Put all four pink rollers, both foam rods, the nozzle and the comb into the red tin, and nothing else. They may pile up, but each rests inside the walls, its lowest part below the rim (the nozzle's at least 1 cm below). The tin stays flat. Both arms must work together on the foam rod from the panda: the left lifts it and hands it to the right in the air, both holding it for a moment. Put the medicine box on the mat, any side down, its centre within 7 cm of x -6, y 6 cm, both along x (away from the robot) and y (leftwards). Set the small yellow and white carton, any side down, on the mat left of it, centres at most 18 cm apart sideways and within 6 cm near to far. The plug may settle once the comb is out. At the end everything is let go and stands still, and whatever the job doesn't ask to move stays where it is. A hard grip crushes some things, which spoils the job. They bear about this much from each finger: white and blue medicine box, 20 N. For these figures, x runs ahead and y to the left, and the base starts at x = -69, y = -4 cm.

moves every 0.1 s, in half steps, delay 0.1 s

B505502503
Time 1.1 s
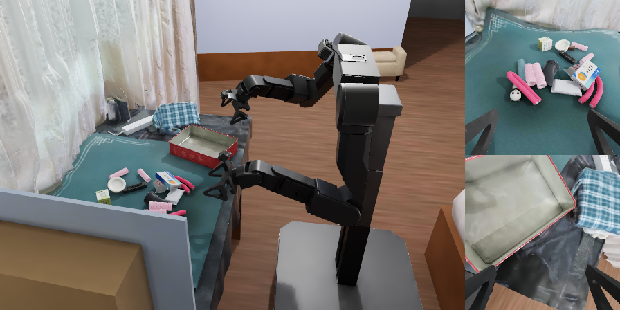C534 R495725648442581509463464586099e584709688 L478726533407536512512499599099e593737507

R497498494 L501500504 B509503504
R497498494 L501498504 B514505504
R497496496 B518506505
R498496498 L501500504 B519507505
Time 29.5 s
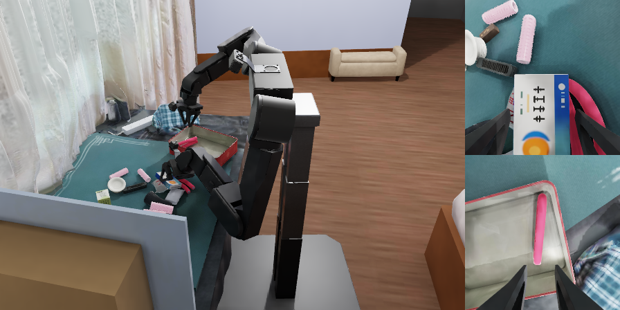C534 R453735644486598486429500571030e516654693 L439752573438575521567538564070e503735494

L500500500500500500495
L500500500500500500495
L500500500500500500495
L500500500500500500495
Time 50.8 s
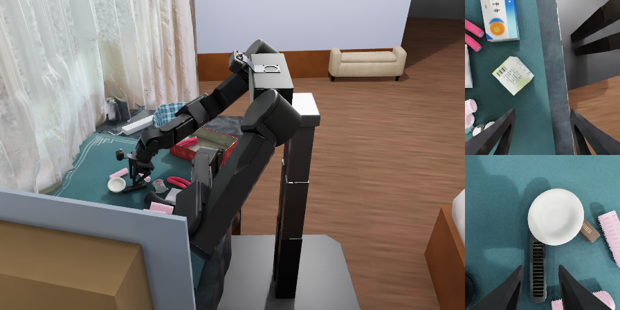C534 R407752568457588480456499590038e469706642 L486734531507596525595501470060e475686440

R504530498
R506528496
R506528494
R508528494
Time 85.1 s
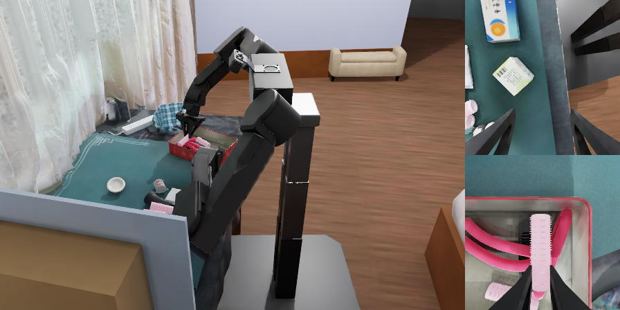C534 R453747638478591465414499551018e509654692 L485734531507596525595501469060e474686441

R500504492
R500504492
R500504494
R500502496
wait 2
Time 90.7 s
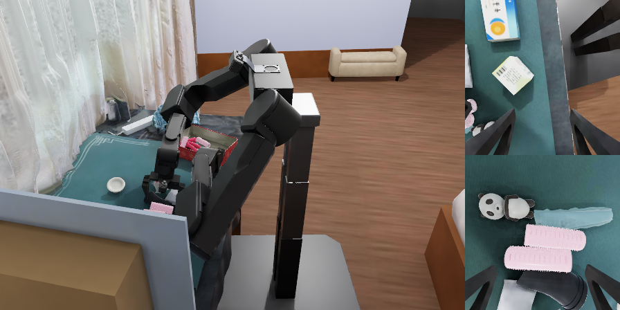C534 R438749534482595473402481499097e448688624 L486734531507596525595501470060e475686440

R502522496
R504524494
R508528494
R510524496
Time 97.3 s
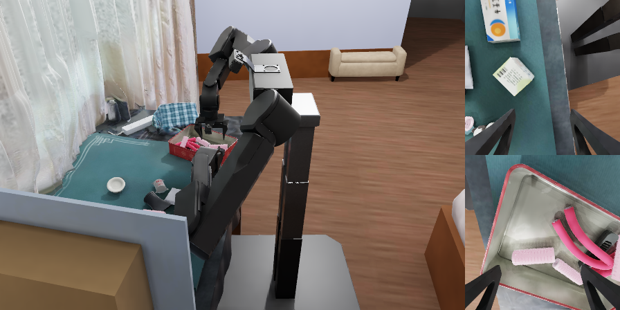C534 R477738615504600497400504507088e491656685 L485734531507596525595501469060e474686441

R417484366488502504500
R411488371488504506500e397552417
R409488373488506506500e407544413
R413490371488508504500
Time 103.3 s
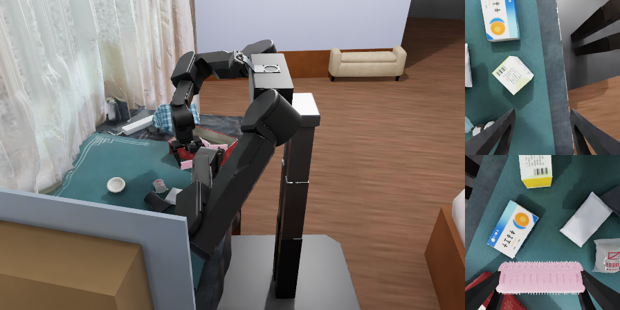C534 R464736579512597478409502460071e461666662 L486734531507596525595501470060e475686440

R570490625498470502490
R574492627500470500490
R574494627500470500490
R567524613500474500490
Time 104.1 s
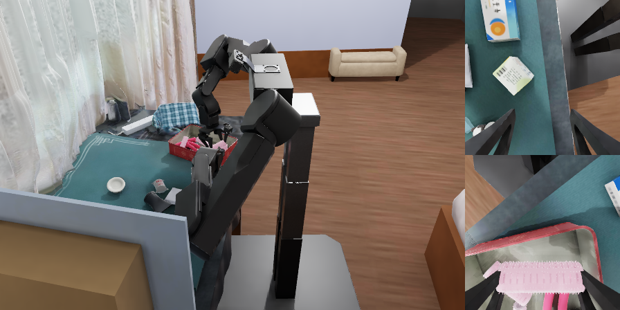C534 R485749616516597482429499429071e489662685 L485734531507596525595501470060e474686440

R500548506e502534494
R496528496
R488514498
R490504500
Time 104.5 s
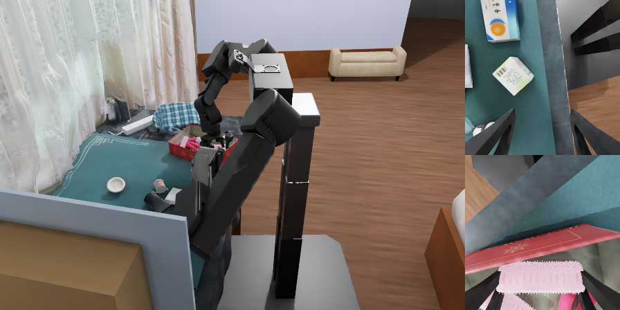C534 R487756617519597483429501430071e490666684 L485734531507596525595501469060e474686440

R492502498
R492500498
R492498498
R492498498
R492498498
R494498498
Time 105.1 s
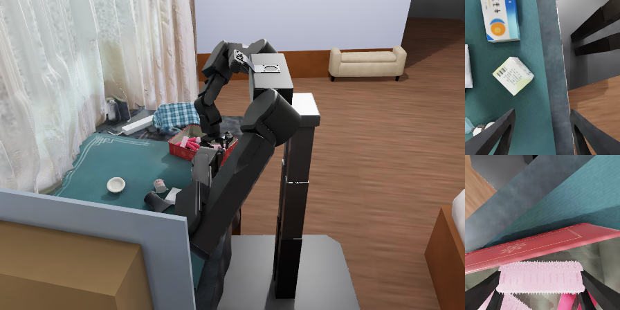C534 R486756617518597483429501430071e490667684 L485734531507596525595501469060e474686440

R496498498
hold
hold
hold
R498500500500500500519
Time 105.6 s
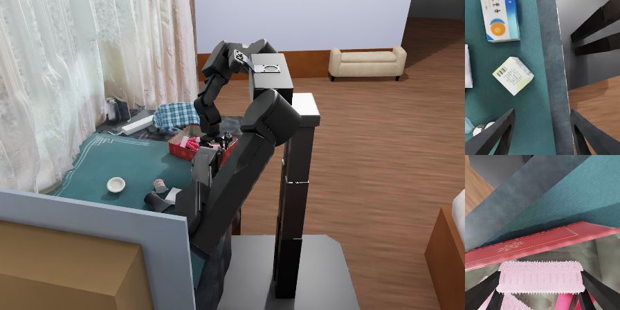C534 R486756617518597483429501430071e490667684 L485734531507596525595501469060e474686440

R498500500500500500519
R498500500500500500518
hold
hold
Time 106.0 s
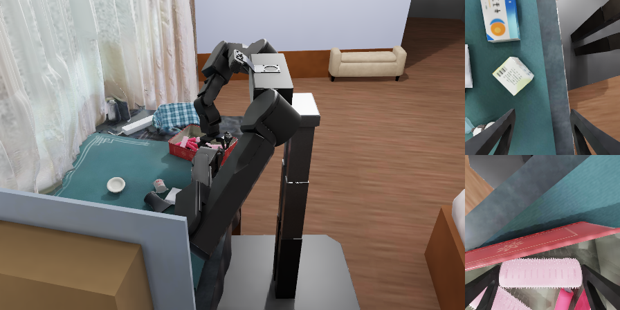C534 R486756616518597482429501430088e490667684 L485734531507596525595501469060e474686440

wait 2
R500480500
R500460500
R492424498
R484394490498498506500
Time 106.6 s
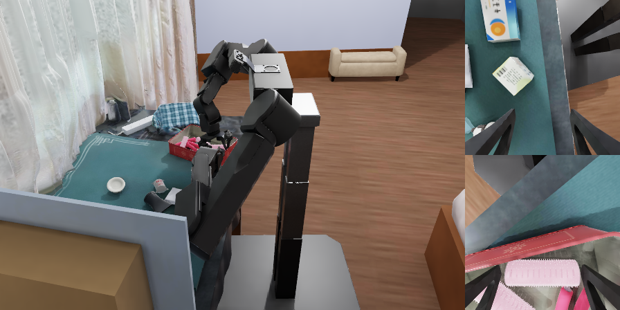C534 R487750614522596482428503430088e488665684 L485734531507596525595501469060e474686441

R454406464502496512500
R433430435506494512500
R415466401506486514500
R407492390506486512500
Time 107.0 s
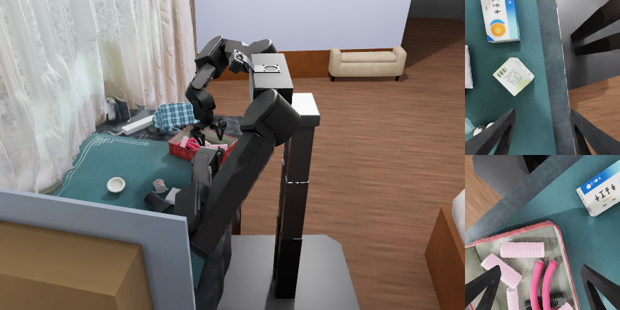C534 R476735603515598485430499429088e478661677 L485734531507596525595501469060e474686441

R413504398508490508500
R407504401510492510500
R407502401510494510500
R405502399510494510500e417500379
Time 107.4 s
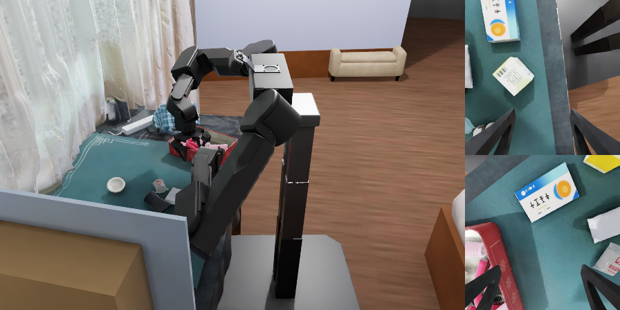C534 R459735581511599490435499424088e456663656 L485734531507596525595501469060e474686441

R405502401510494510500e431498378
R403502397508496510500
R397494395508496512500
R397496395510496512500
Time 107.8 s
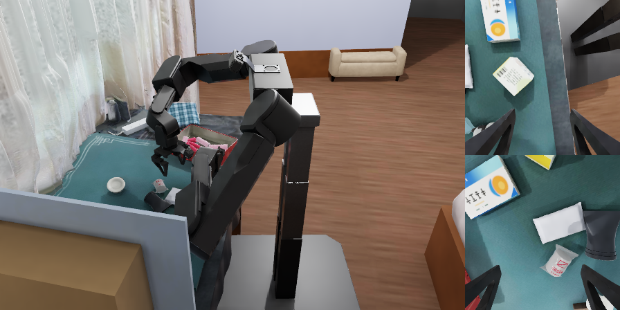C534 R443736560506600496440500420088e443663632 L485734531507596525595501469060e474686441

R413510415508498510500
R424520433506500510500
R454530470504504504500
R478538488
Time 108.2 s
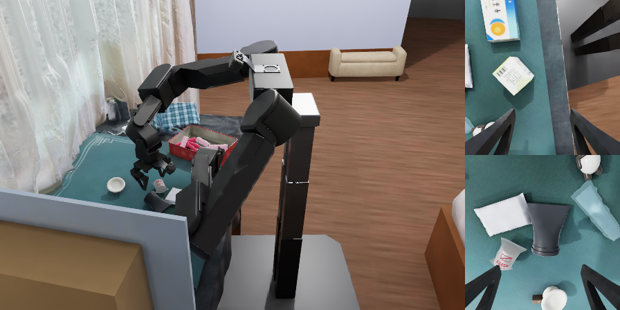C534 R428737545498600499443499418088e438663613 L485734531507596525595501470060e474686440

R500540504
R506532506
R502514502
R502506500e498494498
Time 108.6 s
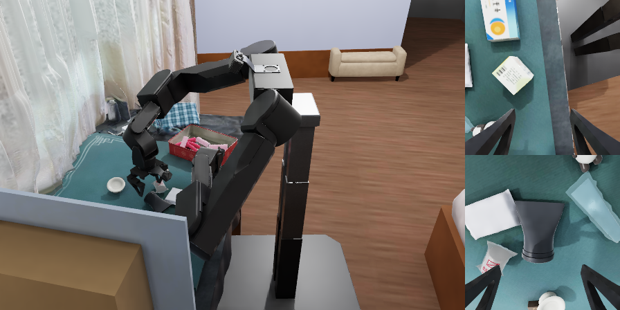C534 R427742545499600500442500419088e438666611 L486734531507596525595501470060e475686440

R504506500e498492496
R502506506
R498504506
R498502506
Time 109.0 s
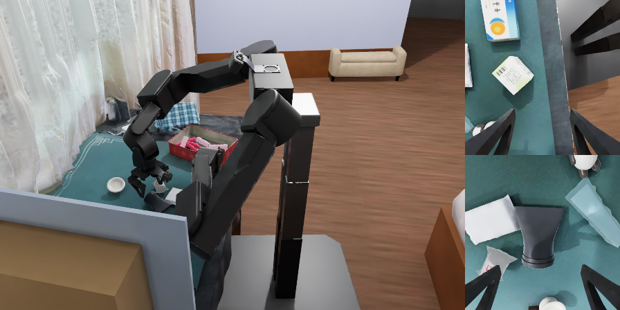C534 R428743544501600499441500419088e438667610 L486734531507596525595501470060e475686440

R500502504
hold
hold
hold
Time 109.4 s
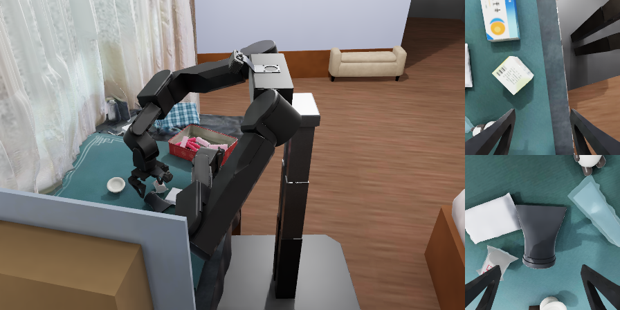C534 R428744545501600500442500419088e438667610 L486734531507596525595501470060e475686440

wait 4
R502520500500504502478
R506538500500508502478
R516540500500506496487
R522546502500504494500
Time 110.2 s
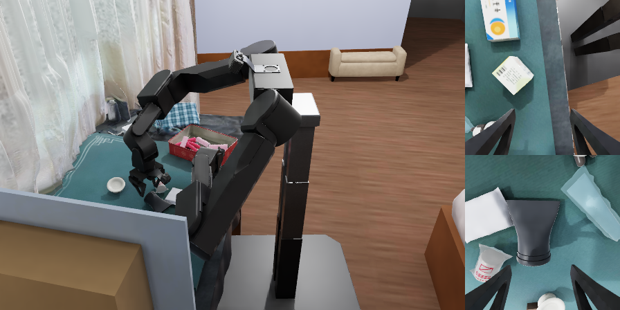C534 R427746545497600500440498420064e438668610 L486734531507596525595501470060e475686440

R514544502
R514540500500502494500
R514534498500502494500
R512528496
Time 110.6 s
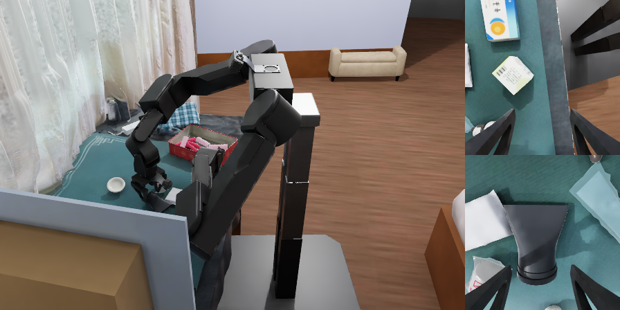C534 R427751545498600500439499421064e439671610 L486734531507596525595501470060e475686440

R514528496
R514528496500504496500
R516528496e504514492
R514524496e502510492
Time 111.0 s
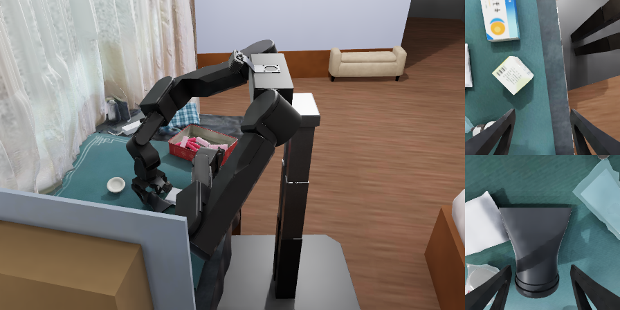C534 R428754545498600499437498422064e440673609 L486734531507596525595501470060e475686440

R512518500
R506510498
R508510498
R508510498
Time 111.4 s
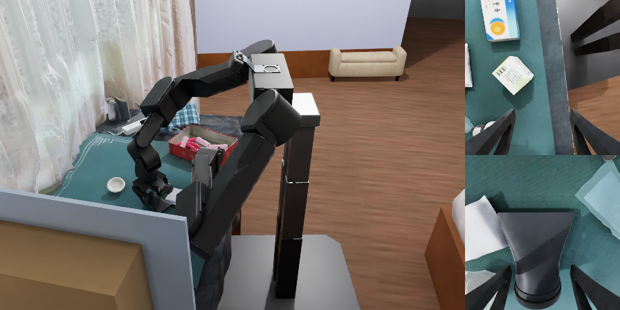C534 R428755545498600500438499422064e440673609 L486734531507596525595501470060e475686440

R510510498
R508508500
R506506500
hold
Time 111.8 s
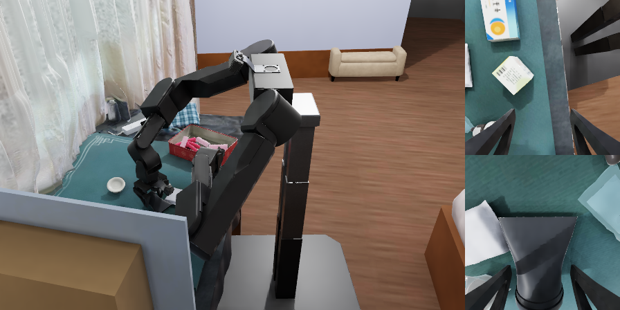C534 R429757545499600500438500422064e440674608 L486734531507596525595501470060e475686440

hold
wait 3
R500500500500500500460
R500498500500500500460
R500498500500500500460
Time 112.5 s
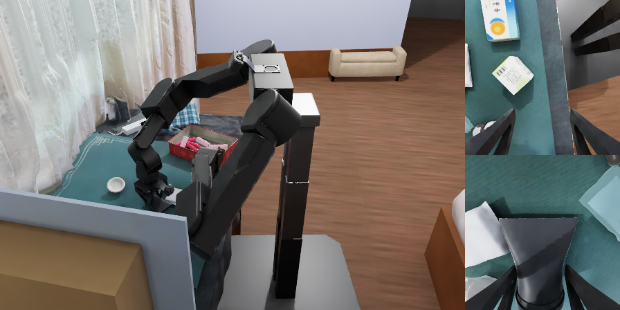C534 R429757545499600500438500422048e440674608 L486734531507596525595501470060e475686440

R500500500500500500460
R500500500500500500460
R500500500500500500460
hold
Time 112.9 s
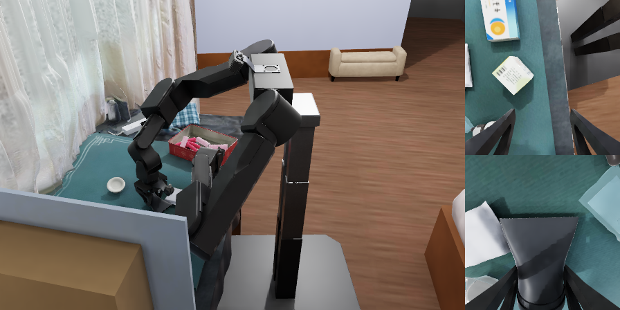C534 R429757545499600500438500422048e440674608 L486734531507596525595501470060e475686440

hold
R500480500
R500462500
R496422502
R490388504
R496378540498498508490
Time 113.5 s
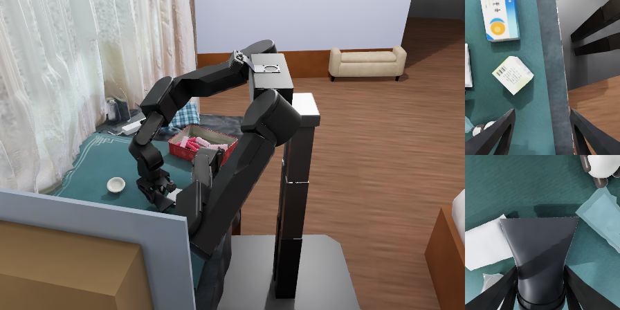C534 R433746542503600500438502422048e439669612 L486734531507596525595501470060e475686440

R513396584500502508490
R540446631504504504490
R556476637
R572492635500500500490
